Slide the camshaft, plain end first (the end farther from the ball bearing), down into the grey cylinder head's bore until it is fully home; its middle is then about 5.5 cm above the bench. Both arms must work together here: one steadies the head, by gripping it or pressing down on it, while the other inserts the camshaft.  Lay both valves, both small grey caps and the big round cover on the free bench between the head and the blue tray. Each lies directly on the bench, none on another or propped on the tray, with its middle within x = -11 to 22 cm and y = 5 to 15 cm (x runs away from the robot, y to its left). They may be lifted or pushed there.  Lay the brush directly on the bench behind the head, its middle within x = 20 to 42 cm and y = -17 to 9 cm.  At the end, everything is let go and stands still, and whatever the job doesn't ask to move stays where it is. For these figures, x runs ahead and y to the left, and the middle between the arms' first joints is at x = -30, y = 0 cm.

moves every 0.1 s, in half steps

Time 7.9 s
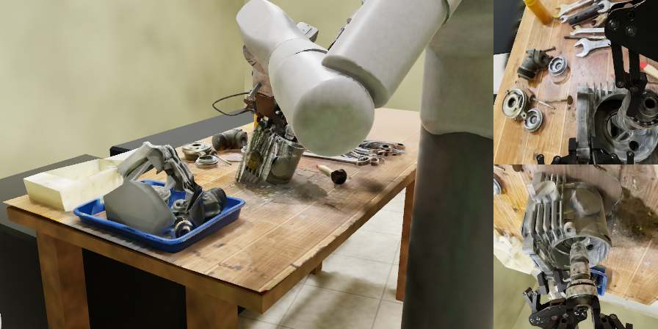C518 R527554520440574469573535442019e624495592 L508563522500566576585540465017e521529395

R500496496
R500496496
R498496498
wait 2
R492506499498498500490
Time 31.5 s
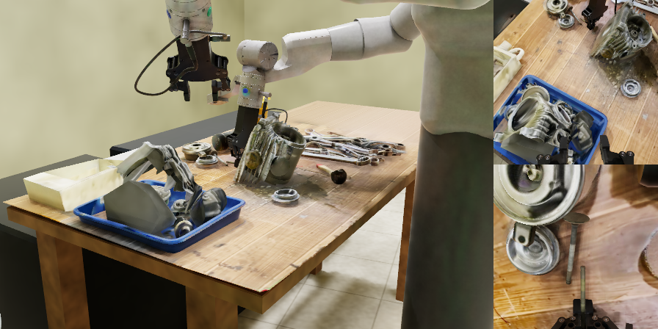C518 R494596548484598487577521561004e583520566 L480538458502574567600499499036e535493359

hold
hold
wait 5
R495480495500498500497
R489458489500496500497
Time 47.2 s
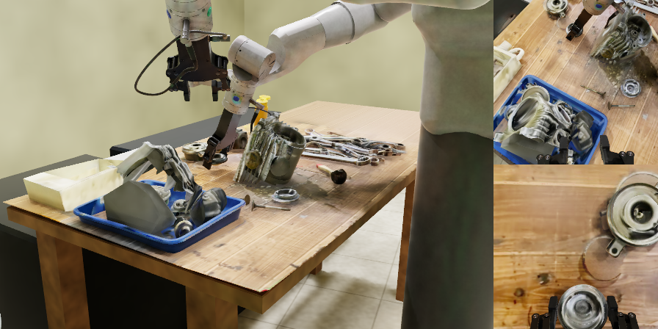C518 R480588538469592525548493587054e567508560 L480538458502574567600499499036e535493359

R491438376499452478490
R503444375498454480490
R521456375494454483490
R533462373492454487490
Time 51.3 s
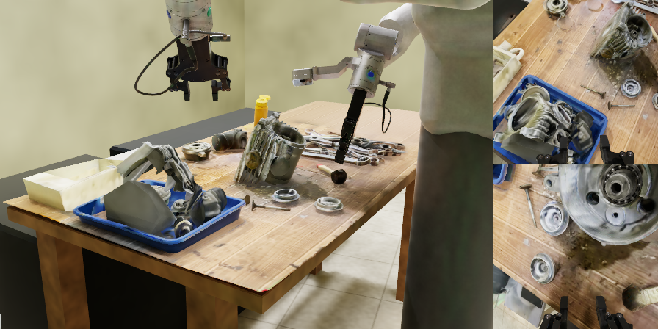C518 R545579509467585460521548585031e620501590 L480538458502574567600499499036e535493359

R512502547503554473500e522512495
R511502543505554473500e515520492
R513504539505554473500
R510504535505554475500
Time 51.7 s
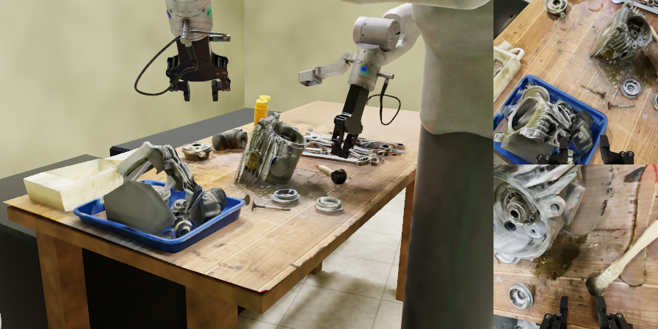C518 R547580520471593477562537569031e622504589 L480538458502574567600499499036e535493359

R506502534505554477500
R504502530506554479500
R502504530504556481500e488536481
R501510526504550483500e487538479
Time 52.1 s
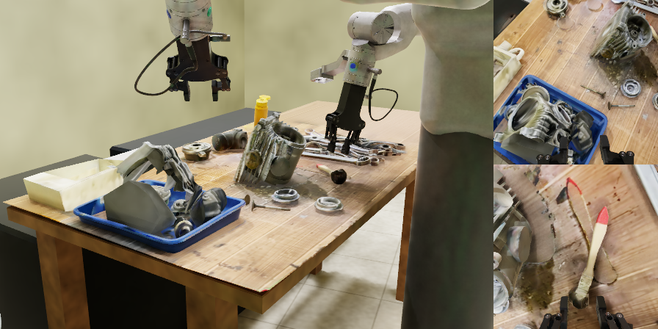C518 R548580528478597492589523539031e619508587 L480538458502574567600499499036e535493359

R503518522502548484500
R499512508501526490500
R498504498500506496500
R502500496
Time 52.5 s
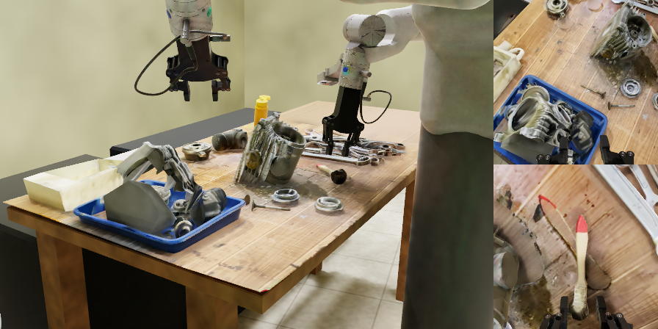C518 R547582530483598496595518524031e617512585 L480538458502574567600499499036e535493359

hold
hold
R497532490
R494562483500496500500
R498562484
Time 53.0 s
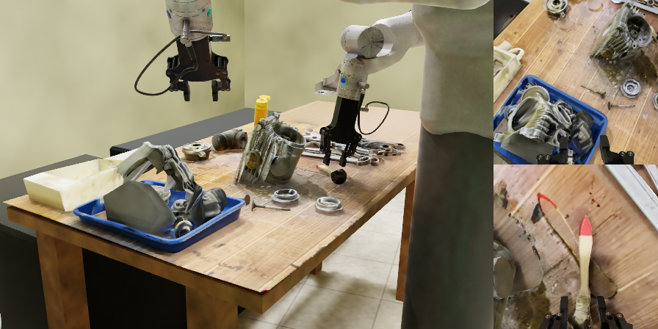C518 R546589528483598496595518525031e616514584 L480538458502574567600499499036e535493359

R501546490
R497530494
R501522494
R502514496498500498469
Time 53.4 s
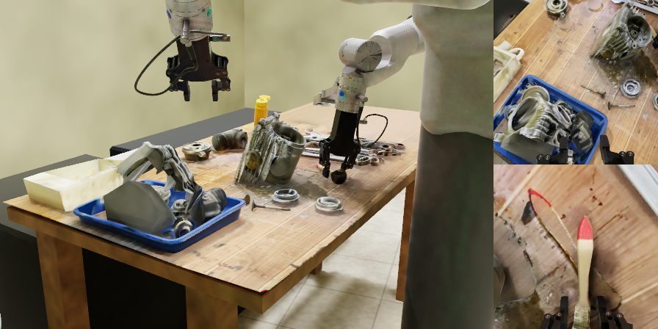C518 R546594527483598496595517525025e615516582 L480538458502574567600499499036e535493359

R502512498500500498469
R500506498500498500482
R500504498500498500485e507508495
R502504500500500500485e507508495
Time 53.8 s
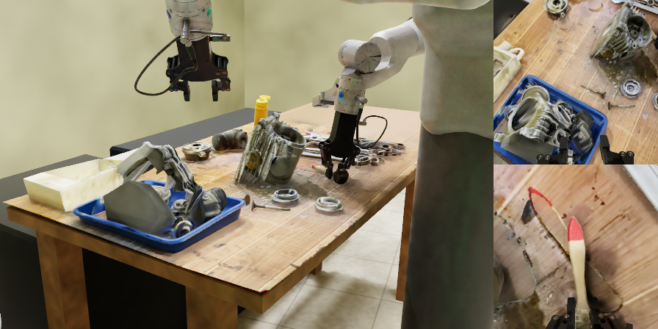C518 R546595527483598495595518526016e616517581 L480538458502574567600499499036e535493359

R504504500500500500485
R504504500
R502504500
R502504500
R504504500
R498490514500498502490
R491474529503494506490
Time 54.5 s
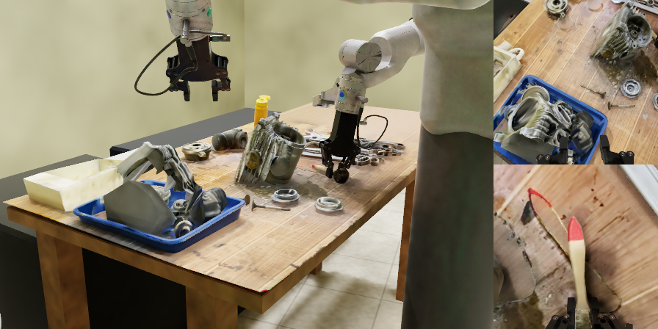C518 R546594528482598495594518527016e617516582 L480538458502574567600499499036e535493359

R473454564508488515490
R458444586509482525490
R446440603514480531490
R440440606516478530490e551454520
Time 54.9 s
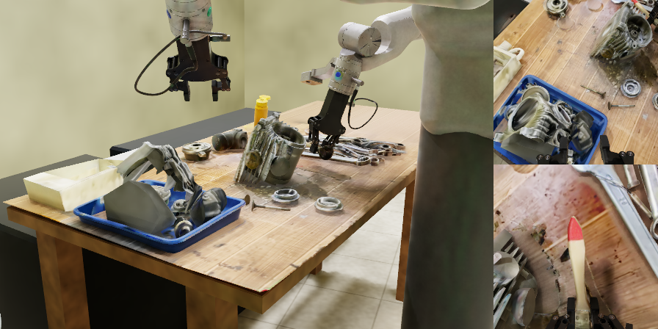C518 R536583544465594498585532542016e624507588 L480538458502574567600499499036e535493359

R427440597516476530490e538468512
R420446590514478531490
R406454574509484523490
R393458565508490515490
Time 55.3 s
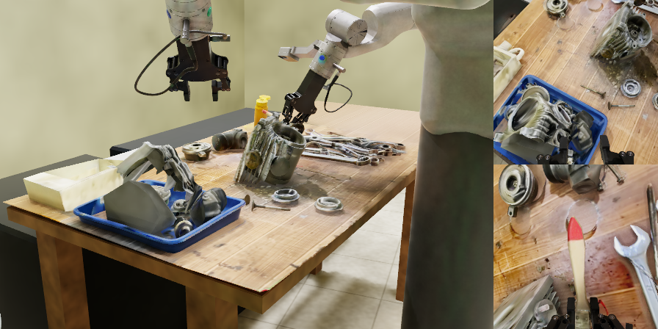C518 R520573560450586499571542556016e624504589 L480538458502574567600499499036e535493359

R377480529500504498490e401552477
R369500501492516485490e360568456
R380532460483526472490
R401554449479532462490
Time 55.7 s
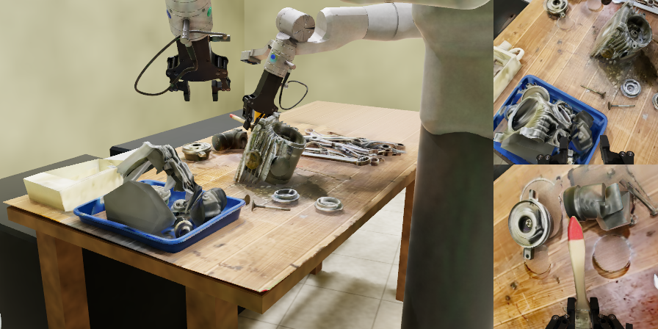C518 R498578562464593500584532543016e600513581 L480538458502574567600499499036e535493359

R426566450482528464490
R447570458486524469490
R473560473492516481490e433524429
R486544482495508489490e465526446
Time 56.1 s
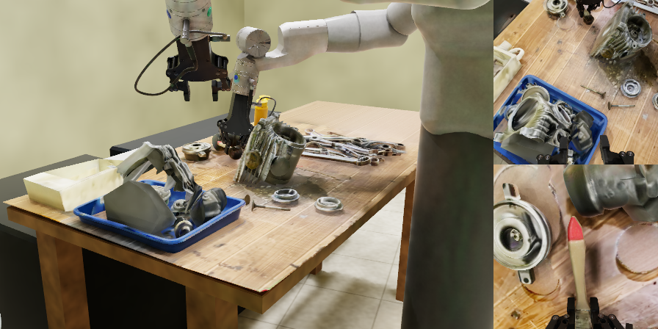C518 R489590556481598496594519527016e580517567 L480538458502574567600499499036e535493359

R496534484495504495490
R499524490
R497510494500500500514
R500506498500500500513
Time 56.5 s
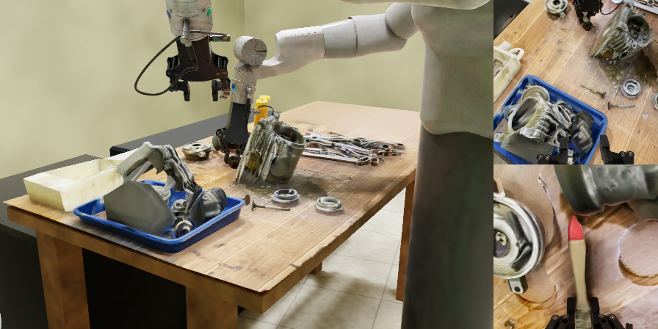C518 R489594555483598495595518526022e579519563 L480538458502574567600499499036e535493359

R500502498500500500511
Re499508492
Re499508492
R499500494
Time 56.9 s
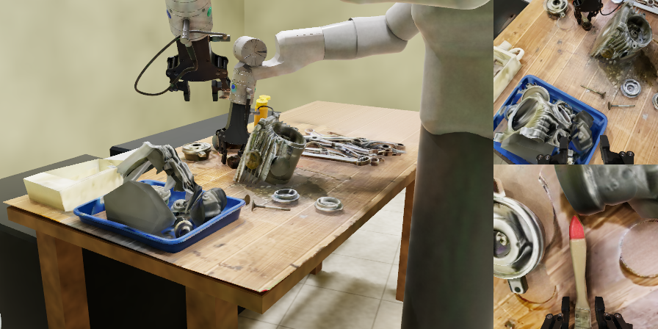C518 R489594554483598495595518526028e579520563 L480538458502574567600499499036e535493359

hold
hold
hold
hold
hold
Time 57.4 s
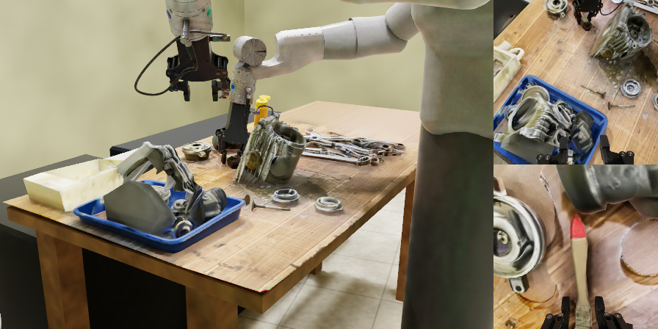C518 R489594554483598495595518526028e579519563 L480538458502574567600499499036e535493359

hold
hold
R491478507498496504500
R481454512497490510500
R454434520496488517500
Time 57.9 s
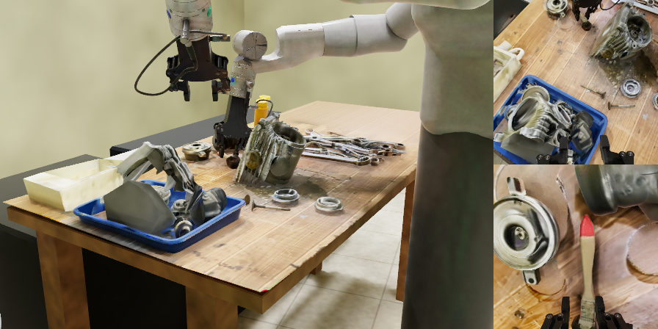C518 R486589555479598493593522530028e578518564 L480538458502574567600499499036e535493359

R432428522494486519500
R438444521495490513500
R452462516497494508500e468484482
R473482507e482498484
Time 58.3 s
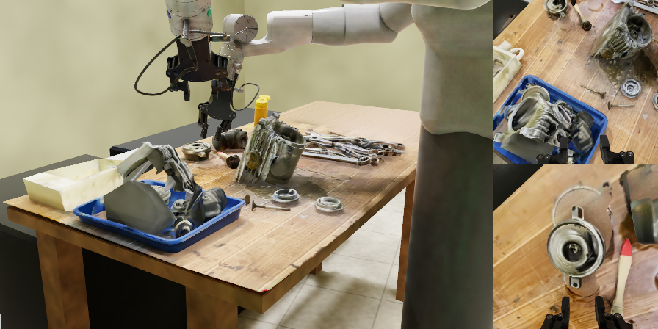C518 R476580559472595489588530536028e574514563 L480538458502574567600499499036e535493359

R489494495
hold
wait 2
R489530495500498500500
R481560490500494500500
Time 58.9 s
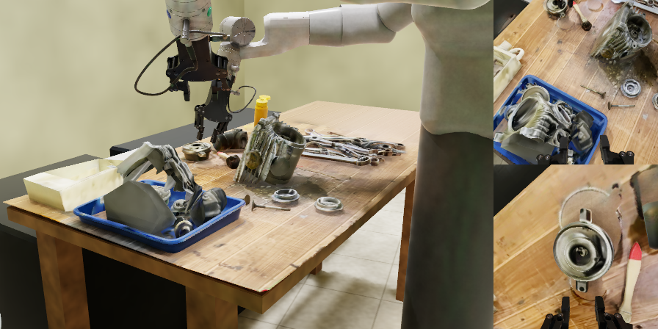C518 R474583558471595488588531537028e571513561 L480538458502574567600499499036e535493359

R486562488
R489542491
R491524495
R494518497
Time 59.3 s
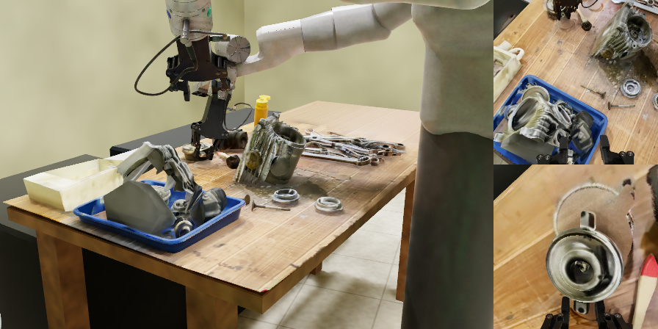C518 R472592557472595487587531538028e567512556 L480538458502574567600499499036e535493359

R496508498500500500472
R498502500500500500472
R498498500500500502483
R498498500500500502484
